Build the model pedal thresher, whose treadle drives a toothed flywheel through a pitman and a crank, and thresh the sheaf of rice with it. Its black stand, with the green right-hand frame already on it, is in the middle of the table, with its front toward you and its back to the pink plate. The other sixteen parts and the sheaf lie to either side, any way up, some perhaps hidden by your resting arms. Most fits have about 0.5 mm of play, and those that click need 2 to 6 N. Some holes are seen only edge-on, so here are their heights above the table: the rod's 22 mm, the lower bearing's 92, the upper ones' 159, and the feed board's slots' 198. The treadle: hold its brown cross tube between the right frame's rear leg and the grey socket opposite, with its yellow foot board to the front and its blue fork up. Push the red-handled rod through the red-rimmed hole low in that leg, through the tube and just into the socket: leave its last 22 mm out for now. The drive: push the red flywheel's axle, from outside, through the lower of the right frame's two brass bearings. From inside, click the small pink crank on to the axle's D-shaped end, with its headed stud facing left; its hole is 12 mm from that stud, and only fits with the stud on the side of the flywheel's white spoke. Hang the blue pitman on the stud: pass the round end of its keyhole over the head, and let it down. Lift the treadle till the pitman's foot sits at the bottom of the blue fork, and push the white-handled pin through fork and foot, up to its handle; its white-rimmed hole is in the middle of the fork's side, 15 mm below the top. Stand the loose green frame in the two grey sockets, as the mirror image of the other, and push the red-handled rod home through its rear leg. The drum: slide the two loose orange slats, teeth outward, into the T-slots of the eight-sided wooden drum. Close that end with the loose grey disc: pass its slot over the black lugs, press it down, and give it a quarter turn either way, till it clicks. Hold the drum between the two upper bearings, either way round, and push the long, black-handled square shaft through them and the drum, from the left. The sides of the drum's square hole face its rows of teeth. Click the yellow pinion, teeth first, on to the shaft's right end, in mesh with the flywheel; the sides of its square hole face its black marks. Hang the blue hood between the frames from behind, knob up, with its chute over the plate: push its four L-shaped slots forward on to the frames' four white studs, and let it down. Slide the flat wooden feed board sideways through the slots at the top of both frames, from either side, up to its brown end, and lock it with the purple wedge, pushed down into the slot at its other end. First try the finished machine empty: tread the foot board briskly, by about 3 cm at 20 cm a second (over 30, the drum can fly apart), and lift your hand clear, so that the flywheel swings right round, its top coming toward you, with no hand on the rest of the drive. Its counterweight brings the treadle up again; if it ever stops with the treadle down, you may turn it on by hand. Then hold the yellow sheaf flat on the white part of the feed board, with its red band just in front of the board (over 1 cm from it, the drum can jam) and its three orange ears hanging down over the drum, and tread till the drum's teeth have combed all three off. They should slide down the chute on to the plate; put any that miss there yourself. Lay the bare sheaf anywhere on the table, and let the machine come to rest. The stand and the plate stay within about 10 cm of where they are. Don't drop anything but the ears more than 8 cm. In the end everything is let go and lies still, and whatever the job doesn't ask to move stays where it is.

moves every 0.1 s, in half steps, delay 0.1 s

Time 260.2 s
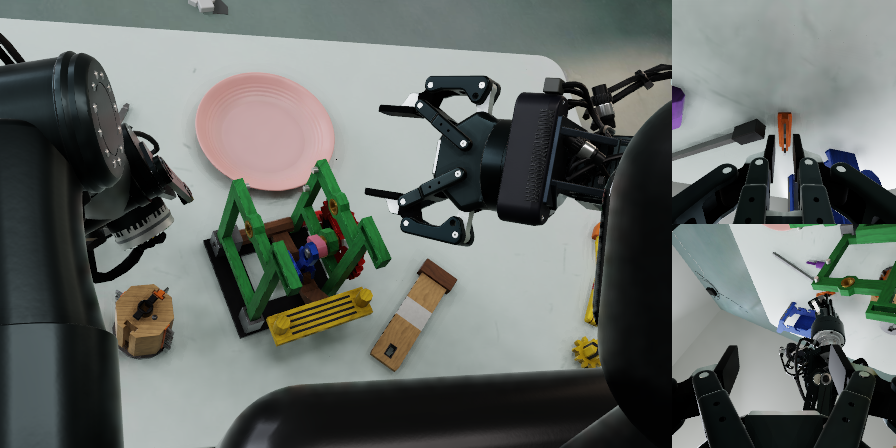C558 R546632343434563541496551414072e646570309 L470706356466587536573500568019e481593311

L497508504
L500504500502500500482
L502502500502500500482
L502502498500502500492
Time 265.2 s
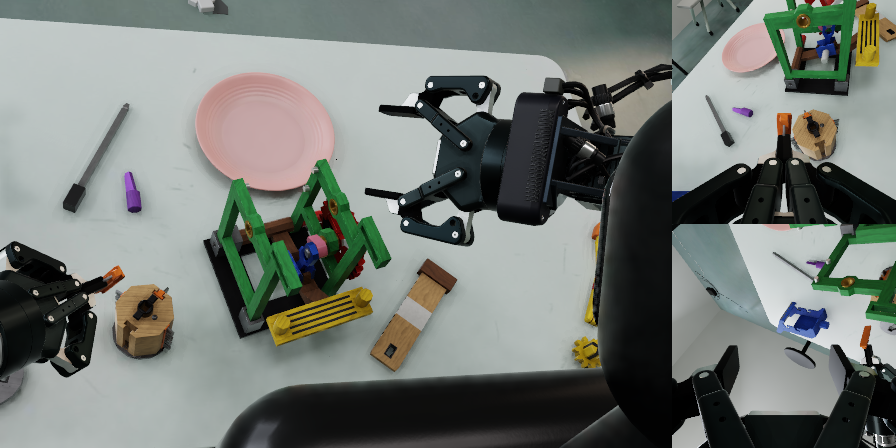C558 R546632343434563541496551414072e646570309 L489674322547563562436477573001e432582261

L508520473496472473499
L518518472496476471499
L528514473496482473499
L527510481496488481499
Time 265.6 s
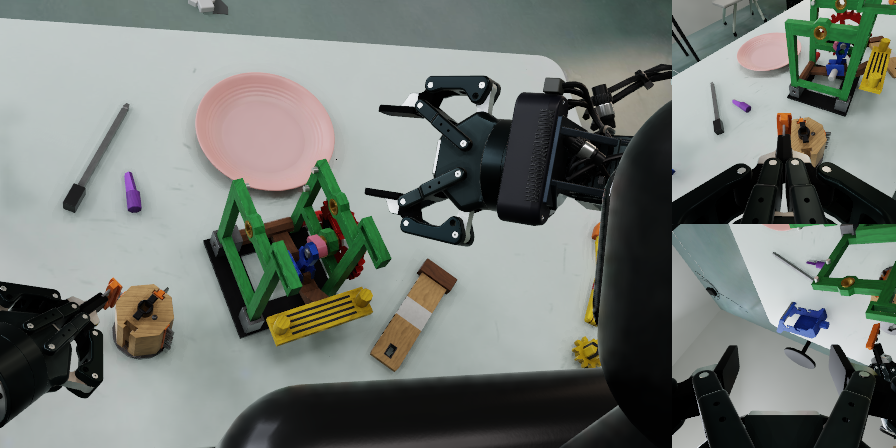C558 R546632343434563541496551414072e646570309 L492677317547554570420492560001e431587263

L524504487498492486499
L515500492499496492499e497516494
L509508495e497516492
L504512497498498498499
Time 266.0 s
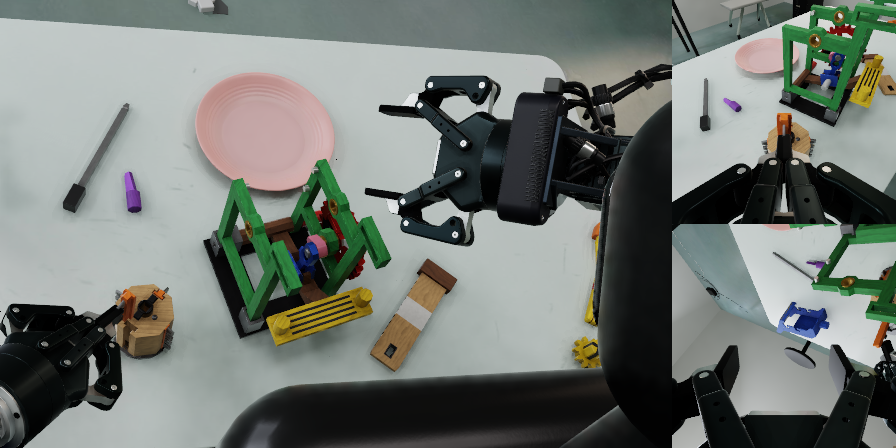C558 R546632343434563541496551414072e646570309 L495677316548552571418498557001e431591265

L503516496499498496499
L504516499
L504516499
L504510501
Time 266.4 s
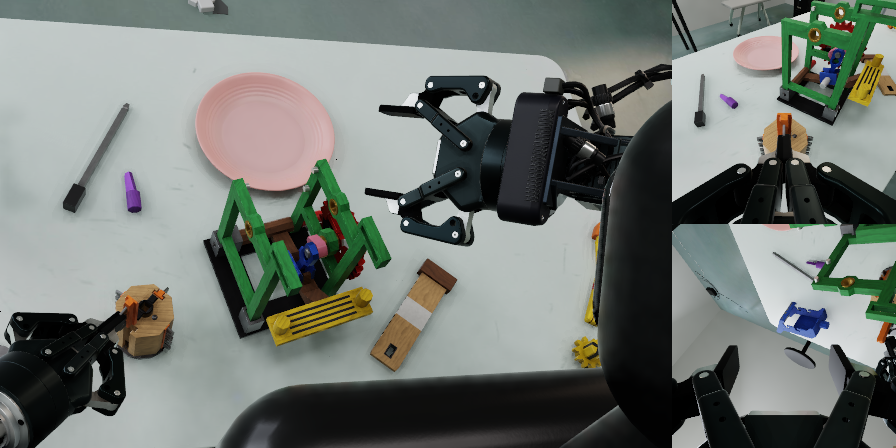C558 R546632343434563541496551414072e646570309 L496680315548551571417500556001e431594266

L502504502e497510490
Le496506485
L496502499
L496502497
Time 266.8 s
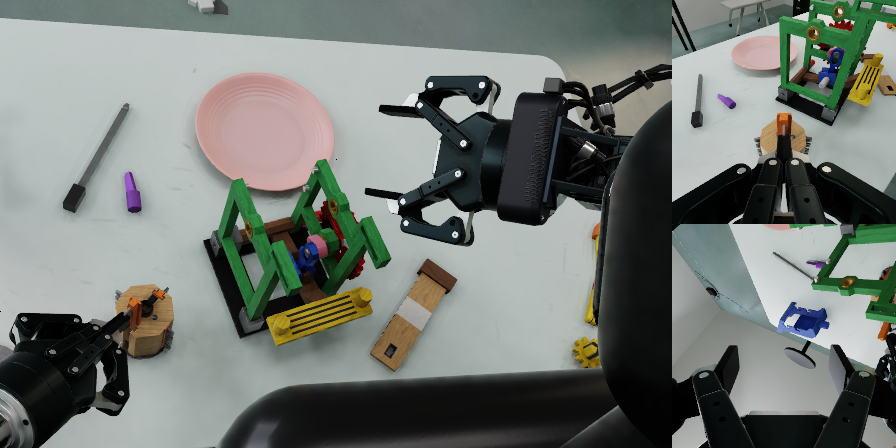C558 R546632343434563541496551414072e646570309 L496681316548551571417500556001e431596265

hold
hold
hold
hold
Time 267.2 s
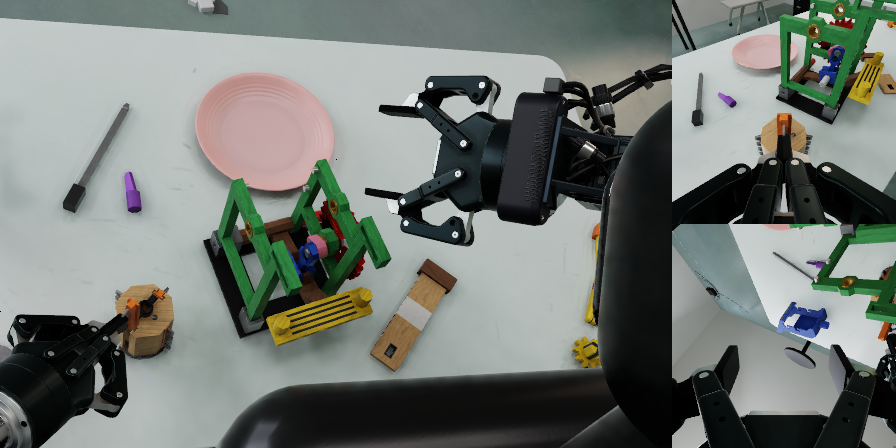C558 R546632343434563541496551414072e646570309 L496681316548551571417500556001e431596265

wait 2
L500506500500498498499
L500510498
L502510498
L500508498
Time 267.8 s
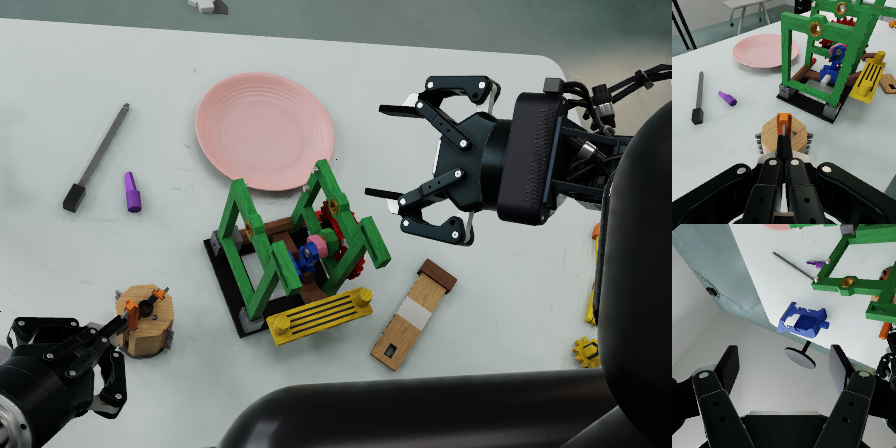C558 R546632343434563541496551414072e646570309 L496682315548551572417500556001e431597265

L500508500
L502508500e498510488
L502508500e496510485
L498508498
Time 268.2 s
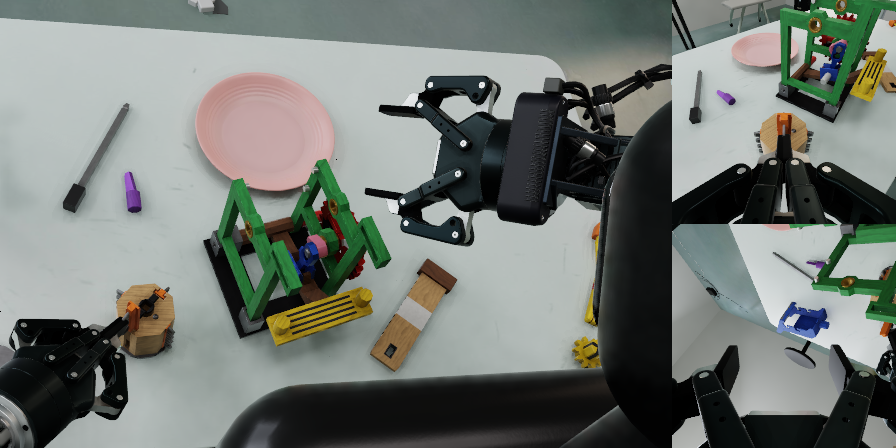C558 R546632343434563541496551414072e646570309 L496684315548550572417500556001e431599265

L498506498
hold
hold
hold
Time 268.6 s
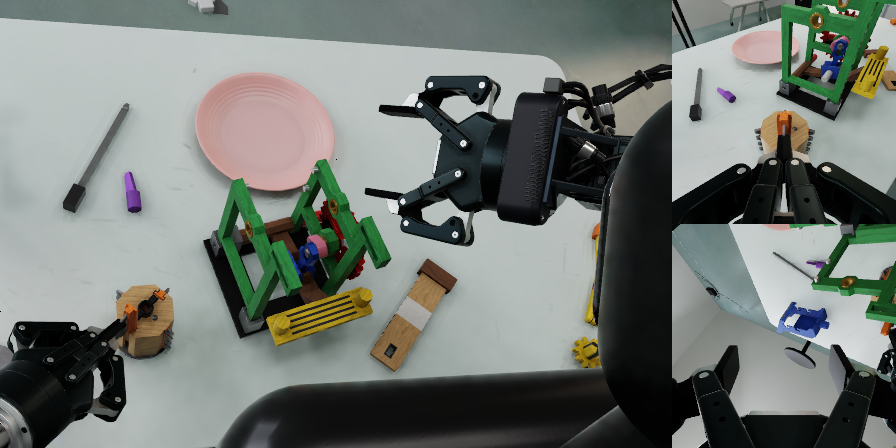C558 R546632343434563541496551414072e646570309 L496684315548551572417500556001e431600264

L502508500
L500514500
L500522500
L500526500
L502534500
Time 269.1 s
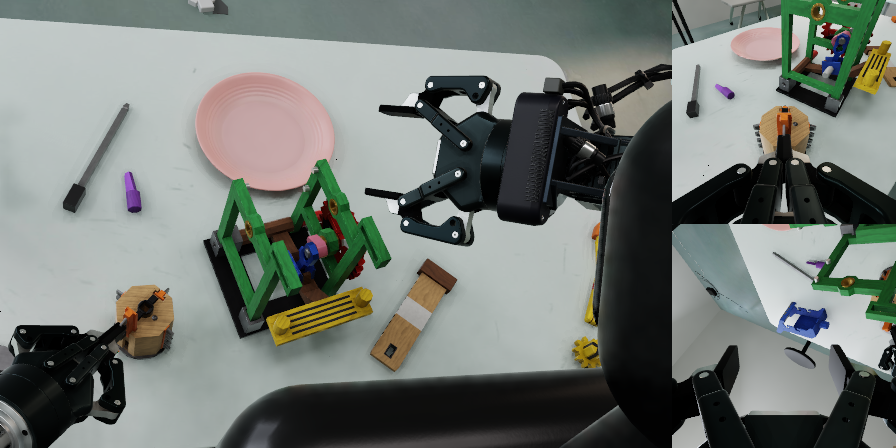C558 R546632343434563541496551414072e646570309 L496688315548551572417500556001e432603265

L502534500e503532492
L502526498e500526484
L499522496
L499524496
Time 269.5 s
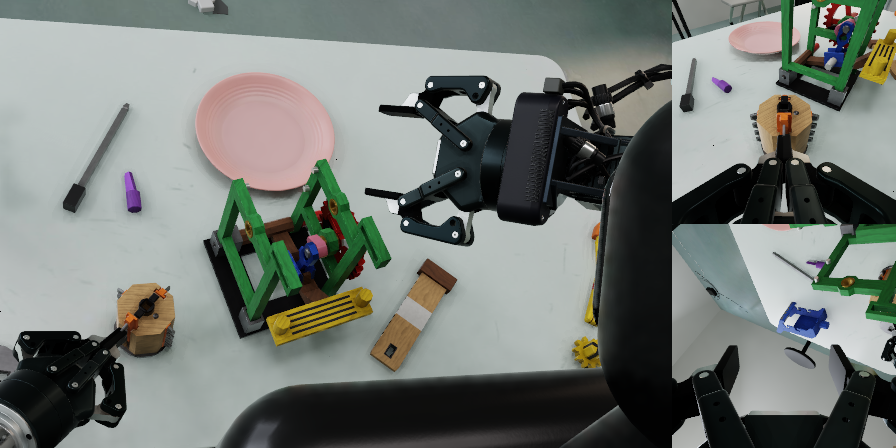C558 R546632343434563541496551414072e646570309 L496694315548550572417500556001e433608265

L500520498
L502516500
L502512500
L502510500e500512486
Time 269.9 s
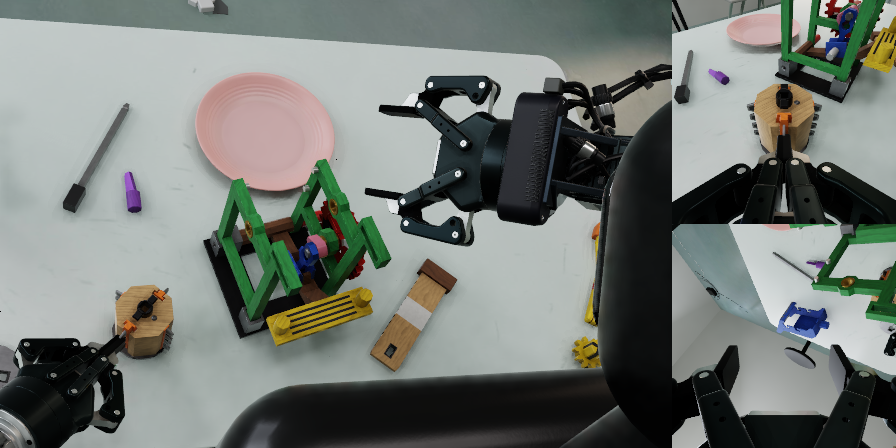C558 R546632343434563541496551414072e646570309 L496697315548551572417500556001e433611265

L500512500e500514484
L498514498
L498510498
hold
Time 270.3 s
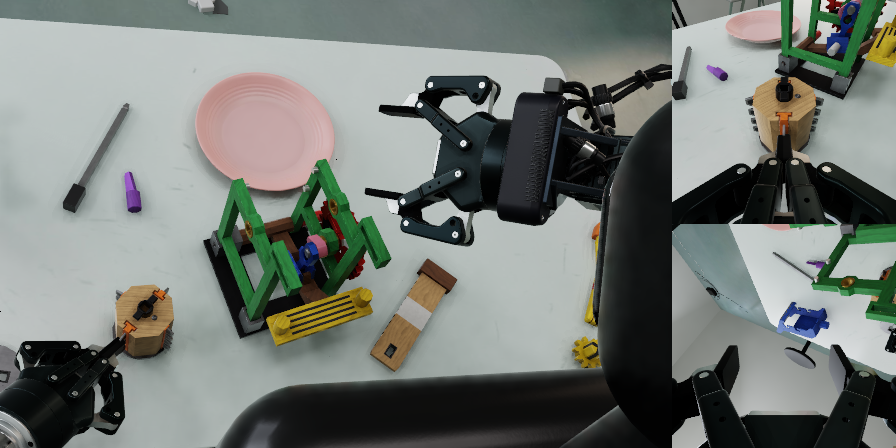C558 R546632343434563541496551414072e646570309 L496699315548551572417500556001e433613263

hold
hold
L500498500500500500518
L500498500500500500518
L500500500500500500514
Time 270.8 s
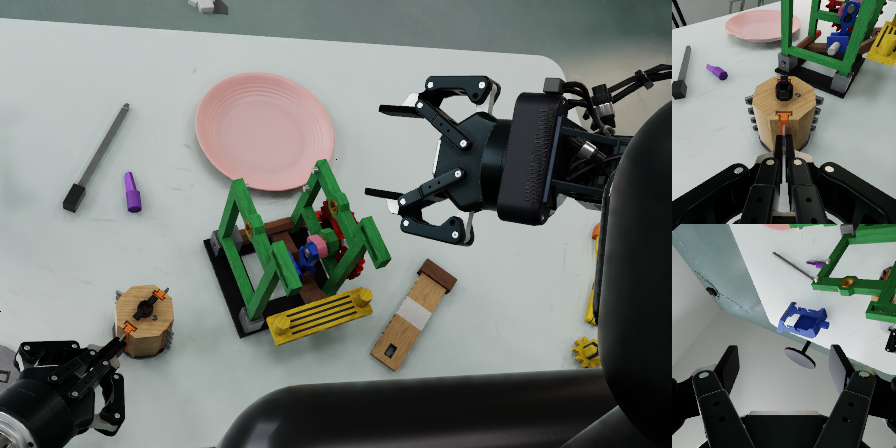C558 R546632343434563541496551414072e646570309 L496699315548551572417500556016e434613264

hold
hold
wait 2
L490488485
L480478469
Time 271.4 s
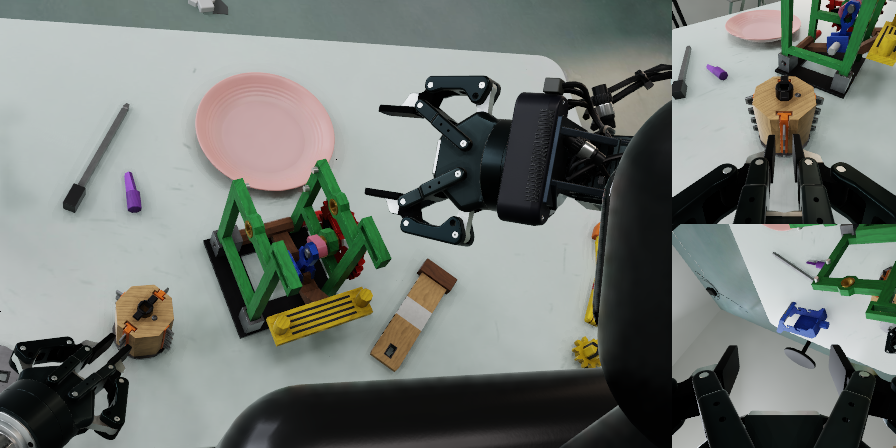C558 R546632343434563541496551414072e646570309 L496698314549550572417500556019e433611262

L473476462
L471476462
L481486477
L491498491e496494483
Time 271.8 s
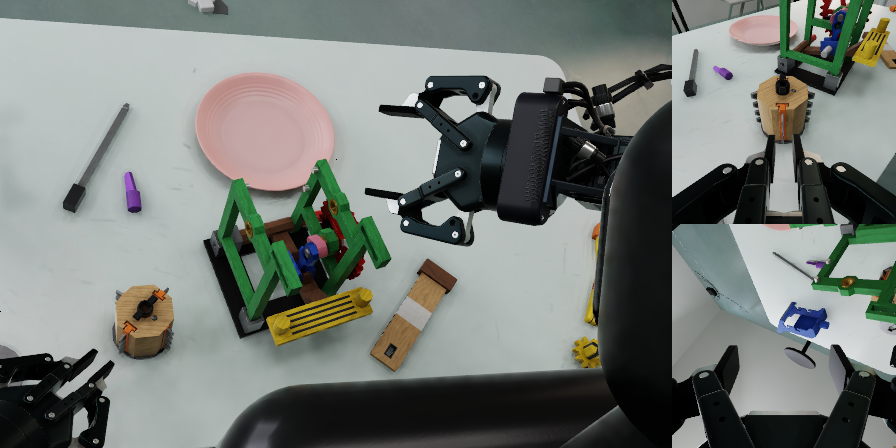C558 R546632343434563541496551414072e646570309 L491694308548551572417500556019e431607258

Le498500488
hold
hold
hold
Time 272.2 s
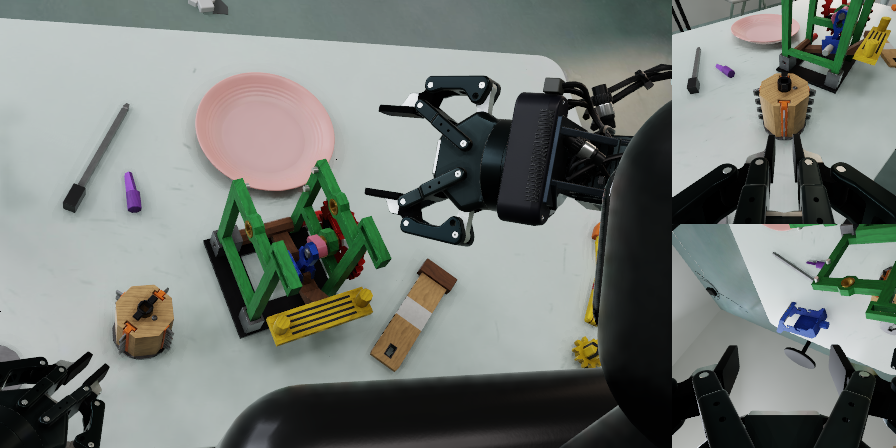C558 R546632343434563541496551414072e646570309 L491694308548551572417500556019e431606257

hold
hold
L502502498499506504540
L505504495499514508540
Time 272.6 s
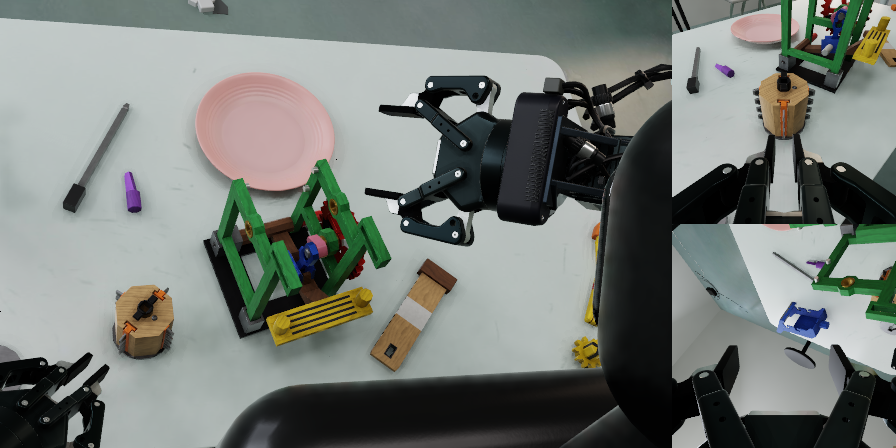C558 R546632343434563541496551414072e646570309 L491694307549551571418499557031e431606257

L505506495500522514540
L503508494500528518537
L499508496500530518525
L494508497501530520512
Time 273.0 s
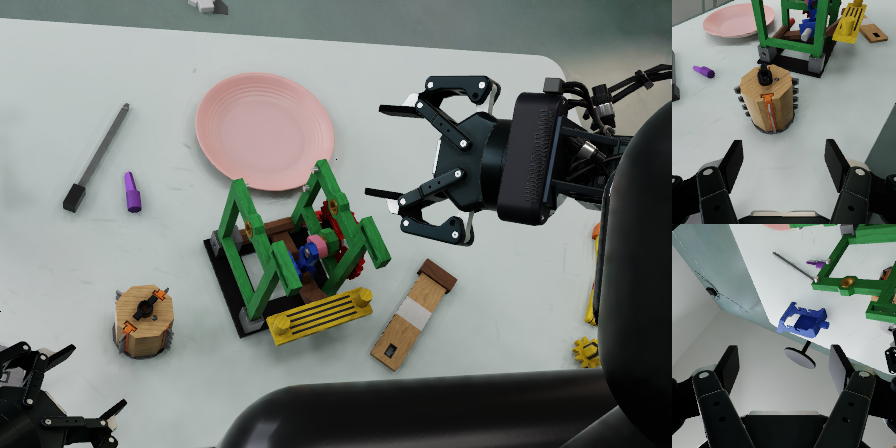C558 R546632343434563541496551414072e646570309 L493696305555558560431492572085e430602258

L488510498501530522500
L486510500499530522500
L479508503499530522500
L477506505501530522500
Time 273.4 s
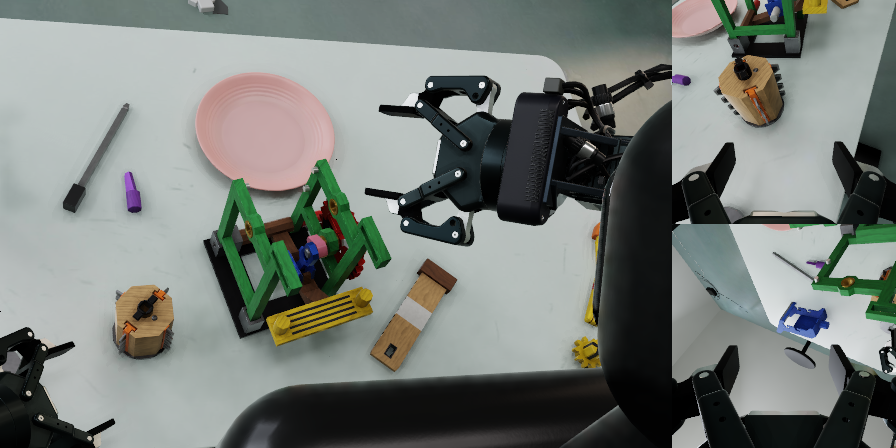C558 R546632343434563541496551414072e646570309 L491698304558567546451483585086e430598259

L473506508501530524500
L471506508499528524500
L468502512501528524500
L466502514501528524500
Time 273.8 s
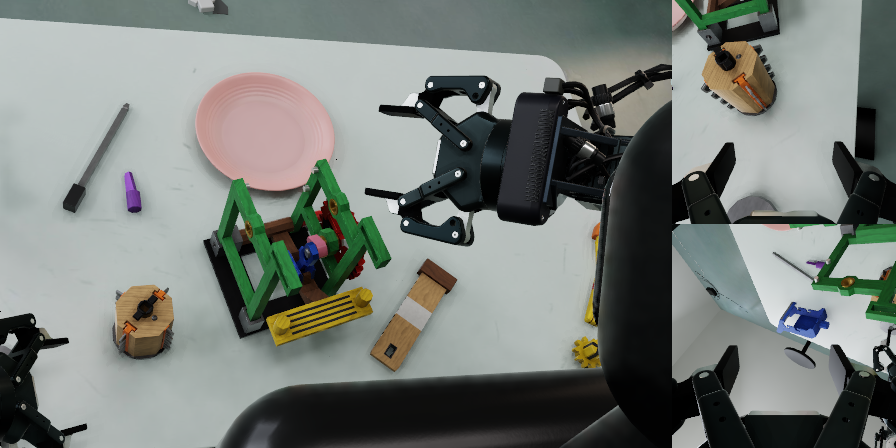C558 R546632343434563541496551414072e646570309 L485700304554577533474478594086e430594261

L466500516499528524500
L463500517497528524500
L463498517497526526500
L465498518498526526500
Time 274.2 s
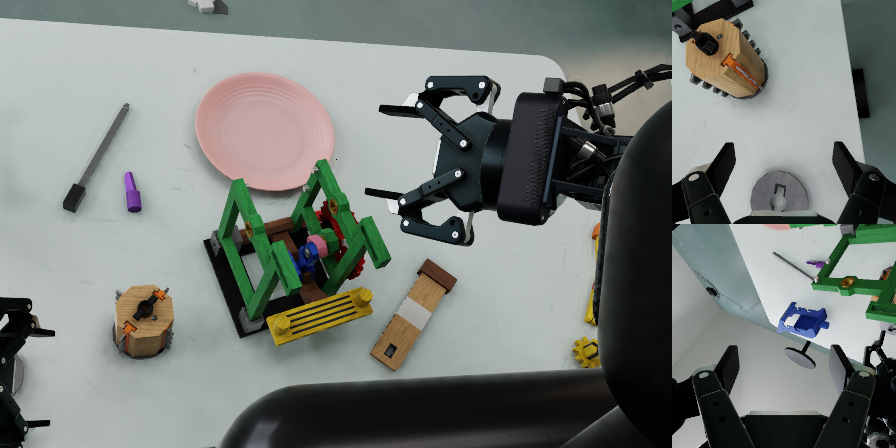C558 R546632343434563541496551414072e646570309 L478700305545587520498478598086e431591263

L468498516497526526500
L466500514494526527500
L468500512494524527500
L470500510495522525500
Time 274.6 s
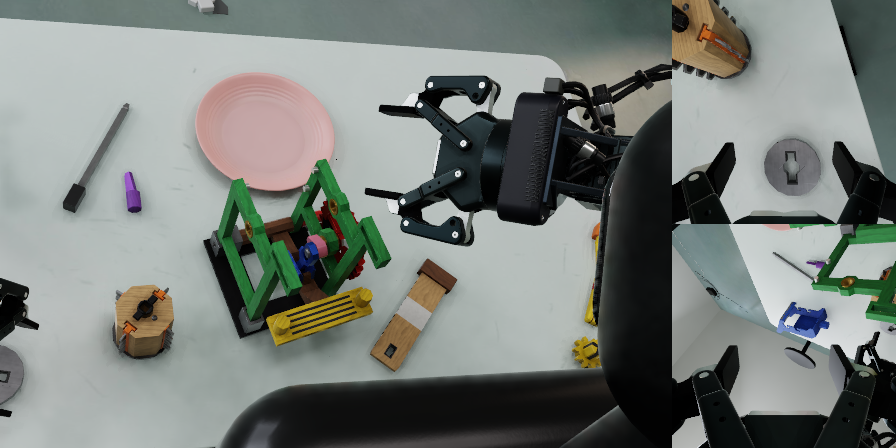C558 R546632343434563541496551414072e646570309 L471700307530595509520484597086e432590267

L485500508498514516500
L485502506498512516500
L482504500496516518500
L488504502496516518500
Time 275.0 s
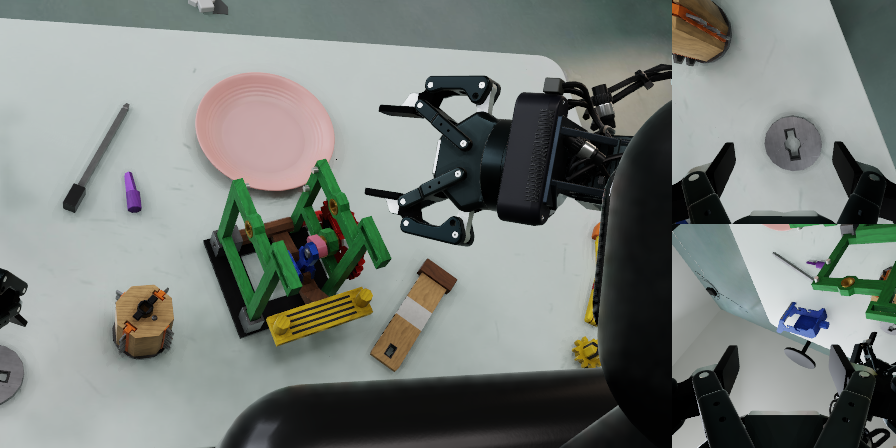C558 R546632343434563541496551414072e646570309 L466701308518598504532490594086e434589272

L494502501497508510500
L496502499497508510500e516486530
L488506498496512516500e521482541
L491502505498514516500
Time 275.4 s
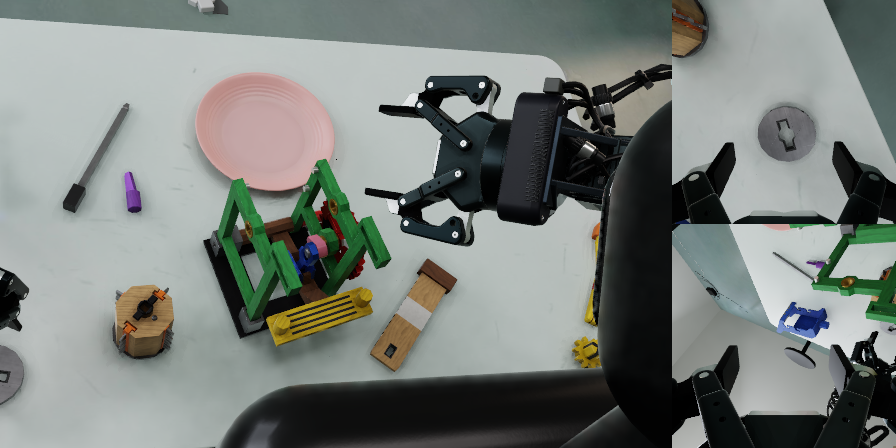C558 R546632343434563541496551414072e646570309 L464702307508600500539497592086e436588276

L496502503498512512500
L494506499498512512500
L498504500499508508500e517488526
Le514488518
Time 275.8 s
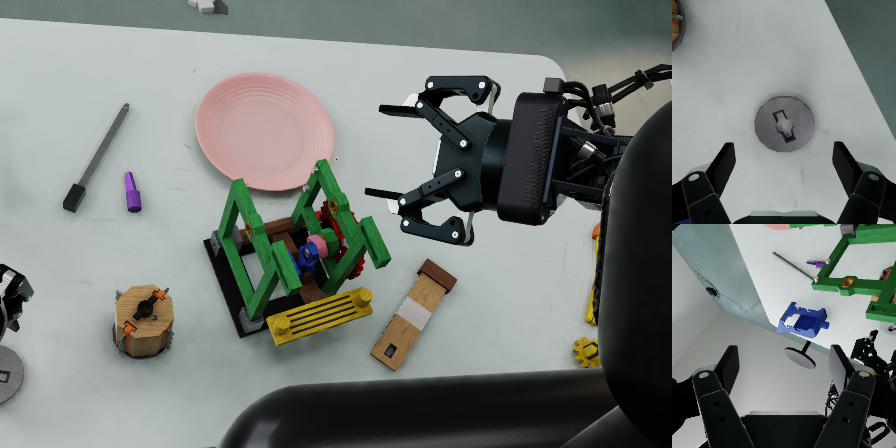C558 R546632343434563541496551414072e646570309 L462703307500600499545501589086e438587281

hold
hold
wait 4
L500516500
L500530500
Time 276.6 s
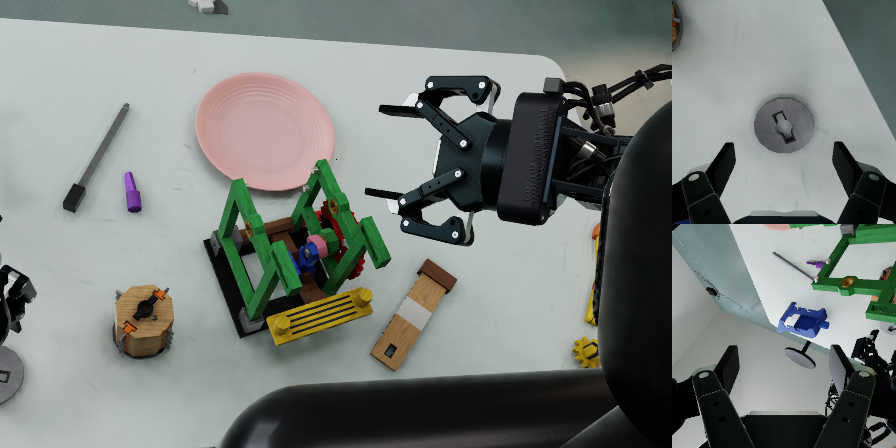C558 R546632343434563541496551414072e646570309 L463703308500600500546500589086e440587283

L499526496
L499522496e513504520
L496522499e517502522
L496518501
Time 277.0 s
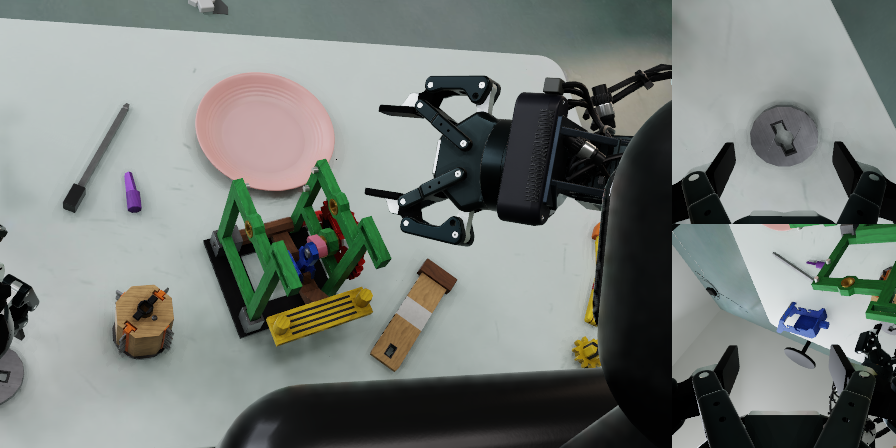C558 R546632343434563541496551414072e646570309 L463709307500600499546501589086e442589286

L498516502
L500512498
L500512498
L498514500e512504514
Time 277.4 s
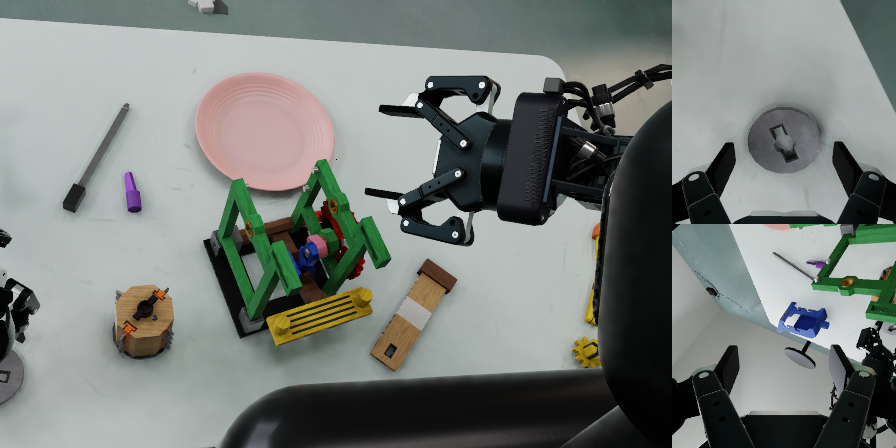C558 R546632343434563541496551414072e646570309 L463711307500600499546501589086e443590289

L498516500e514504516
L498510502
L500504502500498500465
L498502500500498500465
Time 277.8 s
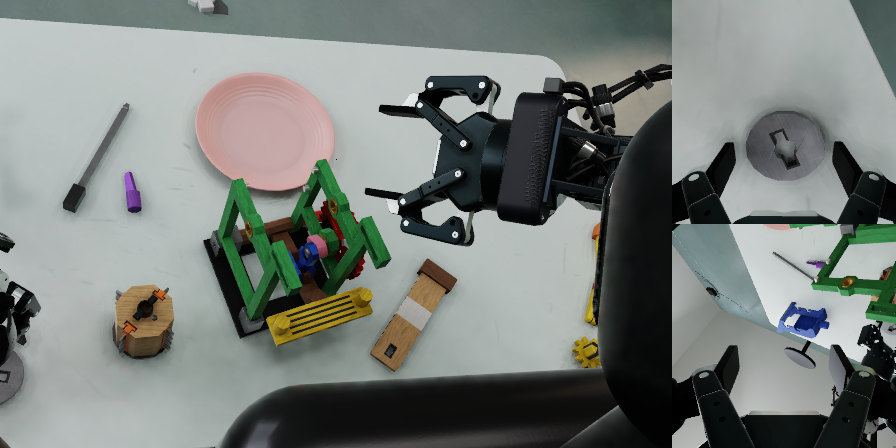C558 R546632343434563541496551414072e646570309 L463713307500600499546501589076e445591290

L498500500500500500476
L498500500500500500485
L498500500500498500485
L498500500500498500485
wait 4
L502476502500502500490
L502452502
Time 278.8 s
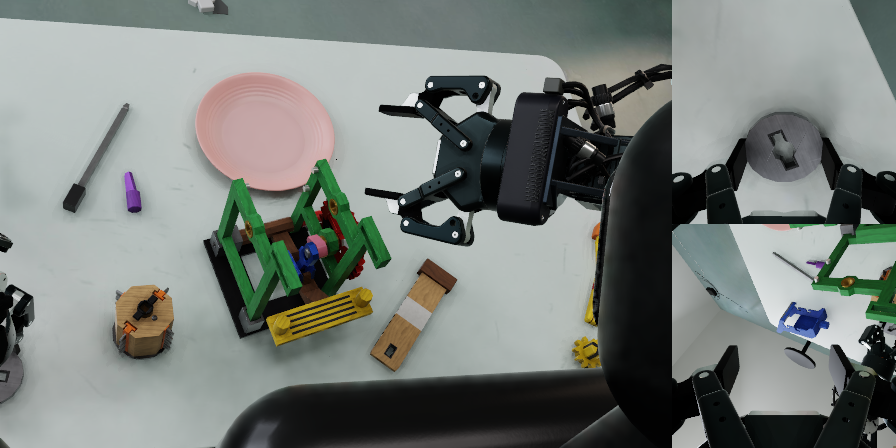C558 R546632343434563541496551414072e646570309 L463712307500600499545501589067e444590290

L515450512502514498490
L526460520504524499490
L533468523506532499490
L537470521506538499490e527468522
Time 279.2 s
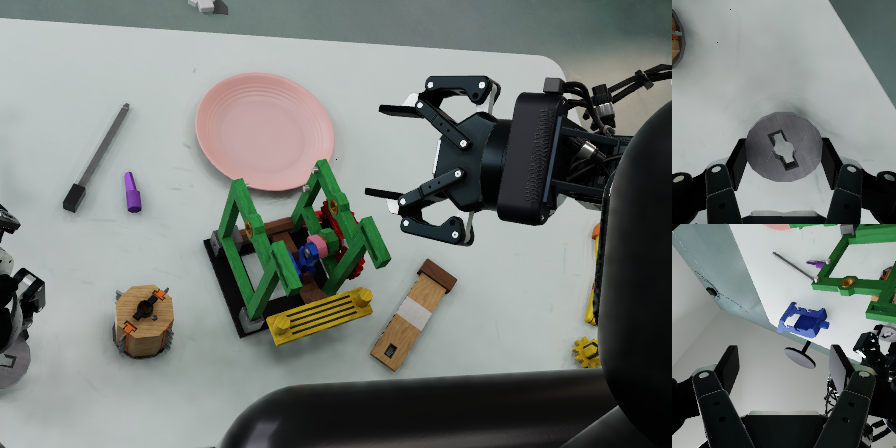C558 R546632343434563541496551414072e646570309 L466703311501600502558498582067e445583290

L538472517504540499490e533466525
L534472519504542501490
L532474514504540501490
L531474508504540503490
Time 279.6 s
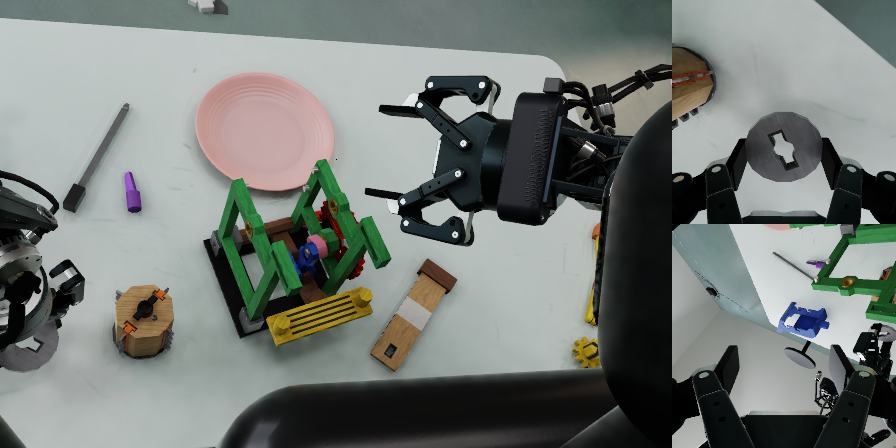C558 R546632343434563541496551414072e646570309 L473698314502600505579495562067e450578293

L526476503502540502490
L524478501502540502490
L522480499502540502490e529470512
L523480497500540502490e531470512
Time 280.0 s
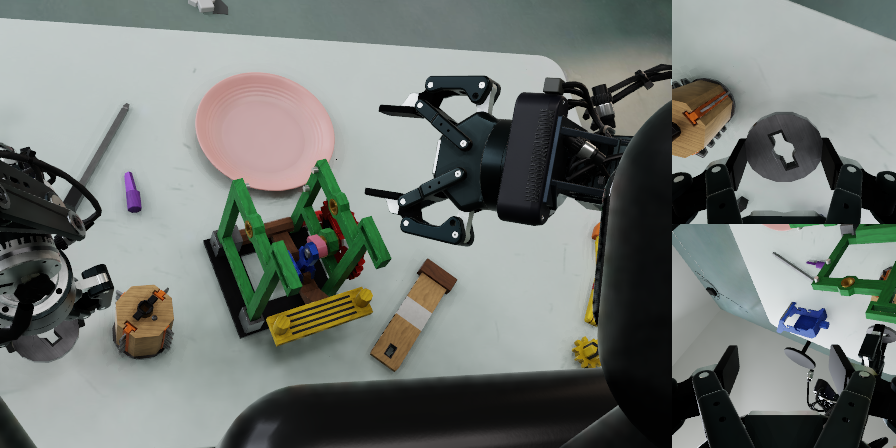C558 R546632343434563541496551414072e646570309 L478694315502600506593496537067e453574294

L519480496500540502490
L517482496500540502490
L515486492498540502490
L515488492498540502490
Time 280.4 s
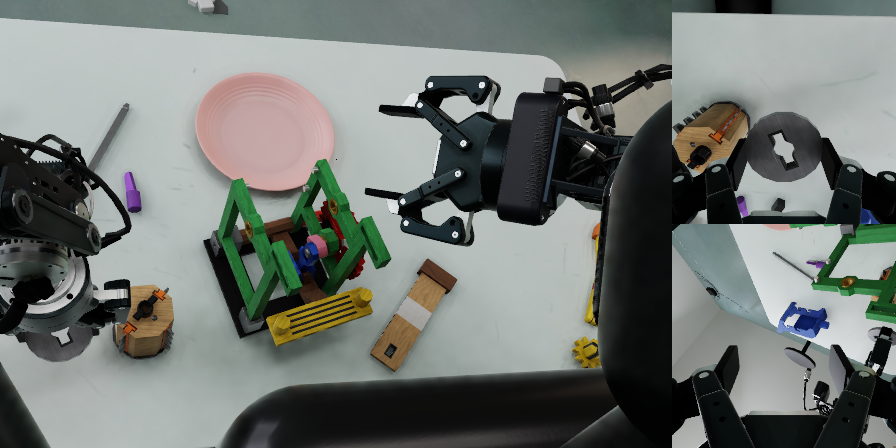C558 R546632343434563541496551414072e646570309 L481690314502600505600497509067e457569295

L511488491497538504490
L511490491497538504490
L511492491496540501490
L511492491496540501490
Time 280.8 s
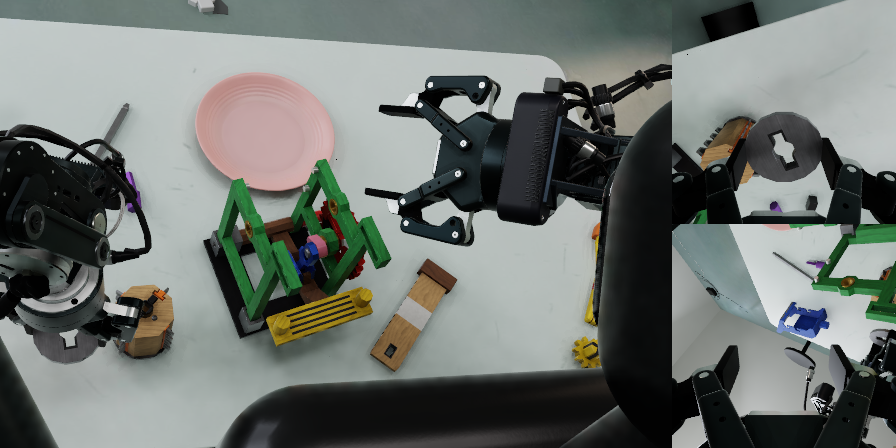C558 R546632343434563541496551414072e646570309 L484688313502600502598499480067e460567296

L508494499496538503490
L510494501496538503490
L515494508497540504490
L517496510498540502490
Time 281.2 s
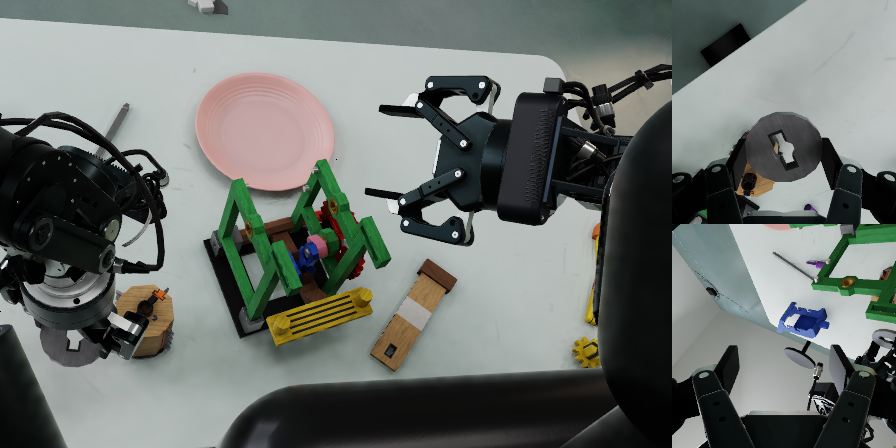C558 R546632343434563541496551414072e646570309 L485687313500600499589500454067e464566298

L522498517498540502490
L525498522500538502490
L537498527500538500490
L540500530500538500490
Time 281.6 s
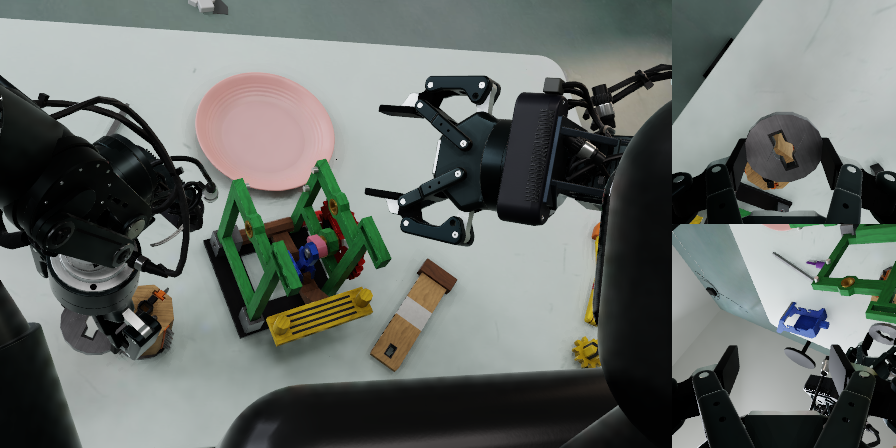C558 R546632343434563541496551414072e646570309 L491687317499600498572499431067e468567300

L526500520502524500490
L522502513502516500490e507508507
L526500514500516498490
L528500516500516498490
